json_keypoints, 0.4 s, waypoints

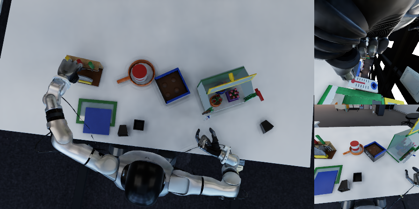R 219 -207 62, 95 29 7, 29 -96 3, 39, tips -14 -71 135, -14 -123 132, 0 -81 80, 14 -82 76, 29 -85 72. L 335 339 143, 2 -12 -99, 100 -3 3, 20, tips -6 76 133, -9 109 131, -1 80 80, 14 84 74, 31 84 74. Camera 85 -33 1461, 14 3 -99, 20 -98 0
{"right": {"points": [104.7, -242.8, 53.4, 210.4, -179.5, 61.2, 227.6, -235.4, 62.9], "thumb": [-13.6, -70.8, 135.3], "index": [-13.8, -122.8, 132.4], "middle": [-0.1, -80.9, 80.2], "ring": [14.2, -82.1, 75.8], "little": [29.0, -84.7, 72.4]}, "left": {"points": [332.2, 353.0, 261.7, 355.0, 338.1, 143.1, 314.9, 339.4, 142.0], "thumb": [-5.9, 75.6, 132.5], "index": [-9.1, 109.1, 130.9], "middle": [-0.5, 80.4, 79.5], "ring": [14.3, 83.6, 74.0], "little": [30.7, 84.2, 74.4]}}

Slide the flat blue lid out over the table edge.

{"right": {"points": [104.9, -242.8, 53.7, 210.4, -178.6, 61.4, 228.1, -236.3, 63.2], "thumb": [-13.4, -71.6, 135.1], "index": [-13.6, -122.3, 132.4]}, "left": {"points": [344.2, 269.6, 311.5, 409.0, 286.5, 209.3, 366.6, 281.3, 191.9], "thumb": [-5.7, 76.1, 132.3], "index": [-9.0, 108.6, 130.7], "ring": [14.3, 83.6, 74.1]}}
